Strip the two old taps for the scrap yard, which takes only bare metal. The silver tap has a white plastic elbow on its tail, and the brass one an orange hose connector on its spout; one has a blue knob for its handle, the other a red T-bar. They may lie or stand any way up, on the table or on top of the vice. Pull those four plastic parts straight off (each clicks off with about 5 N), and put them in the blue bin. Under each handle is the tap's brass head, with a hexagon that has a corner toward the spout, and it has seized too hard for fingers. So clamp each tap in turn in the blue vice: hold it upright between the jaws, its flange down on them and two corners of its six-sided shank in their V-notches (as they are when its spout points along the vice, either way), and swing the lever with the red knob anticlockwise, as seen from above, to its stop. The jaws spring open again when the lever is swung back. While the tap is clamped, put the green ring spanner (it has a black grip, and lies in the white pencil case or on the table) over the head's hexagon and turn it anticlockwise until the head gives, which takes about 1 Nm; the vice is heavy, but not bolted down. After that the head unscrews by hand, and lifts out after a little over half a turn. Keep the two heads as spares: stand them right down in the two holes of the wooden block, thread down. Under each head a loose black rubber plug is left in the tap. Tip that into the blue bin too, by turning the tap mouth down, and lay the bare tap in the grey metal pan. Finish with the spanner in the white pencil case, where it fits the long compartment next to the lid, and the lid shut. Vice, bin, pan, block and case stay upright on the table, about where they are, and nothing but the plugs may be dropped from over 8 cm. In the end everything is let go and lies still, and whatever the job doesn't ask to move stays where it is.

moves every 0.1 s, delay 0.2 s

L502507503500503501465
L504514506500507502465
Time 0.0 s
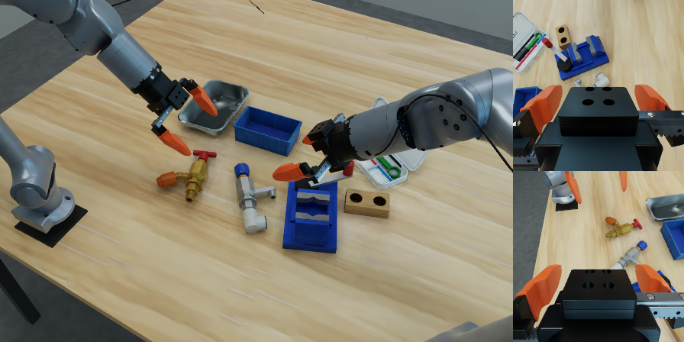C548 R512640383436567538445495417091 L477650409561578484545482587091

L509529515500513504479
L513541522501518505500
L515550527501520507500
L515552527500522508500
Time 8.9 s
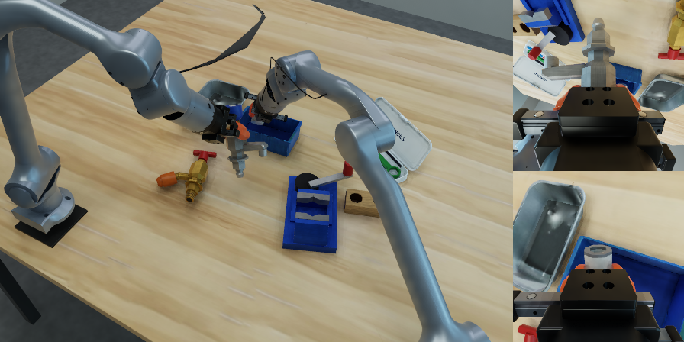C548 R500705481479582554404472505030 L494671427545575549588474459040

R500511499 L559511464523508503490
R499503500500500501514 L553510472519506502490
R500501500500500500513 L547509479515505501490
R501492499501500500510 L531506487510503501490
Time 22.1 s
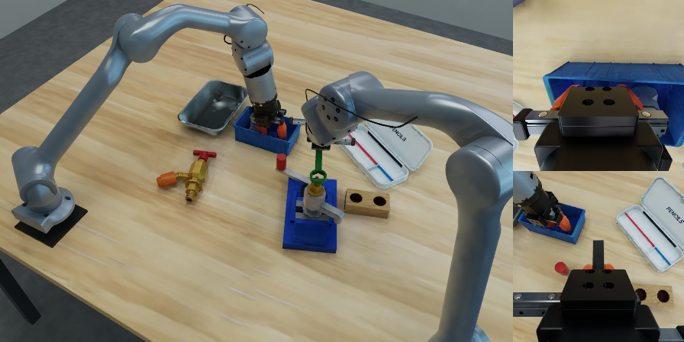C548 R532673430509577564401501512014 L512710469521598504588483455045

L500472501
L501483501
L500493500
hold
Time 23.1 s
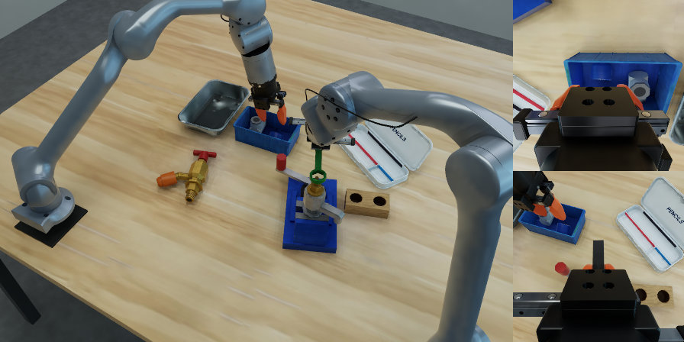C548 R532673430509576564401501512014 L511697469521598504587483455045

R500504499
R501504499
R500505500
R500506500
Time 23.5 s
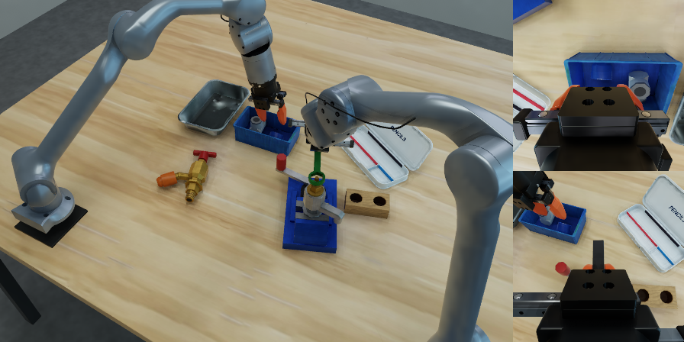C548 R531674430508576564401500512014 L511697469521598504587483455045

R501506499
R501506499
R500506500
R500506500
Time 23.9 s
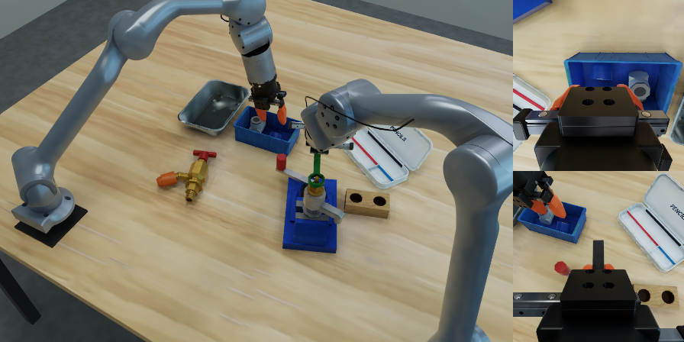C548 R531676430508576564401500512014 L511697469521598504587483455045

R501506499
R501507499
R500506500
R500506500
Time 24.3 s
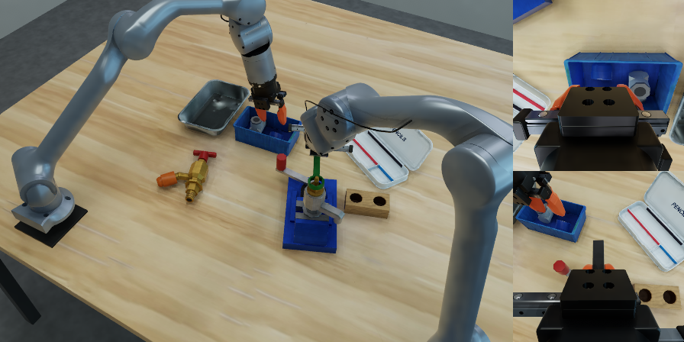C548 R531677430508576564401500512014 L511697469521598504587483455045

R500506500
R501507499
R501505499
R501503500
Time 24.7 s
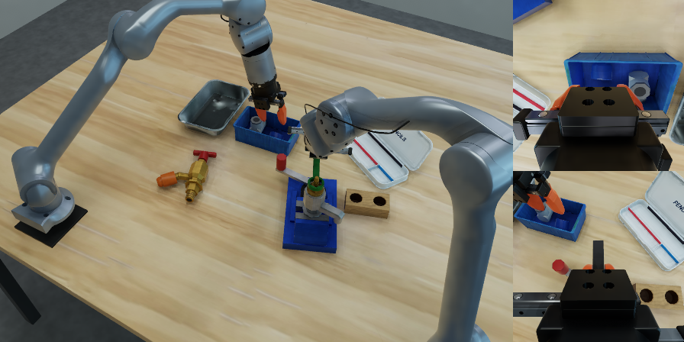C548 R531679430508576564401500512014 L511697469521598504587483455045

hold
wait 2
R495501500499495500490
R490500500499490500490
R487499500500486500490
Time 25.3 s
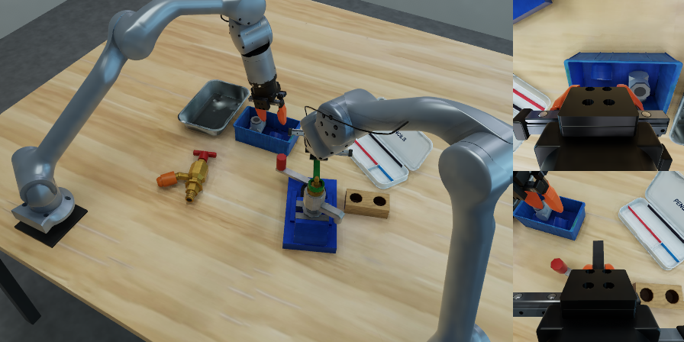C548 R531680430507577564401500511014 L511697469521598504587483455045

R485499499501483500490
R484500498500482501490
R483500496500482501490
R483499495500482500490
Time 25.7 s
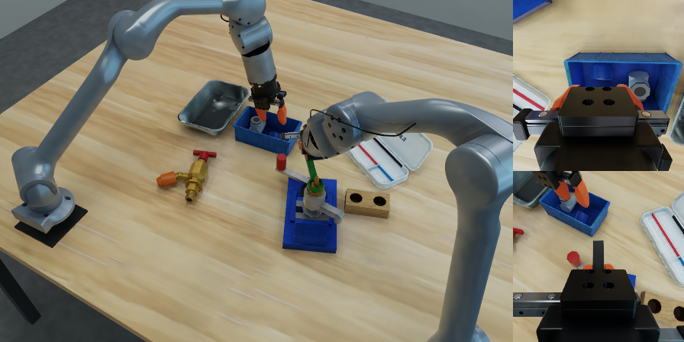C548 R525680430492577564401500488014 L511697469521598504587483455045

R483499494500481500490
R484499493500482501490
R485499492500483501490
R486499491500482500490
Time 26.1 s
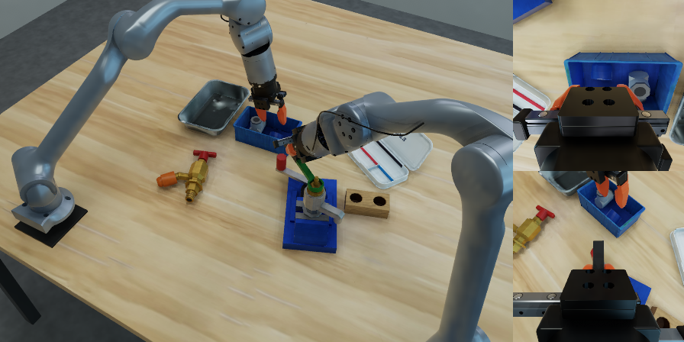C548 R517680428474577559408500460014 L511697469521598504587483455045

R487499490500482500490
R488500490500483500490
R489500490500483500490
R493500493500488500490
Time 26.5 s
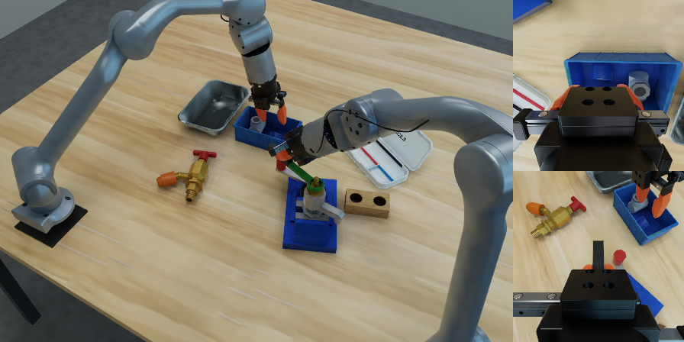C548 R511679423459576550423500436014 L511697469521598504587483455045

R497500496499494500490
R498500498499497500490
hold
hold
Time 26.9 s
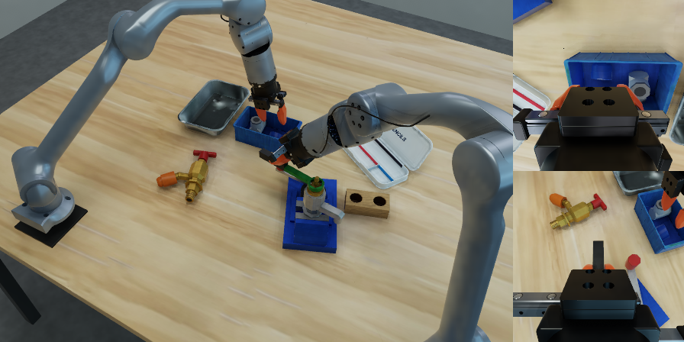C548 R508679420452577542434500425014 L511697469521598504587483455045

hold
R502499501500502500490
R503498503500505500490
R502492503501504500490
R500488500
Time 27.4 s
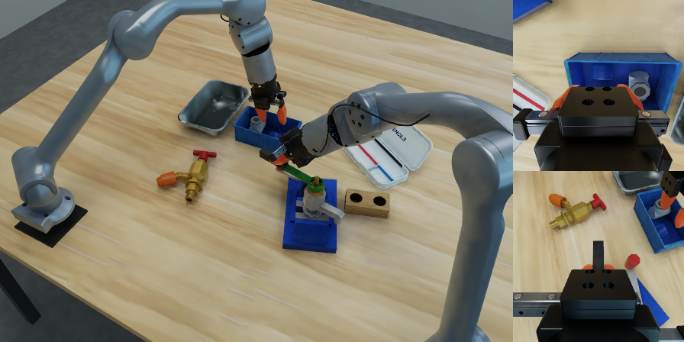C548 R509679421453577543432499427014 L511697469521598504587483455045

R501481501
R502476502
R518480516501504500490
R534487529501507500490
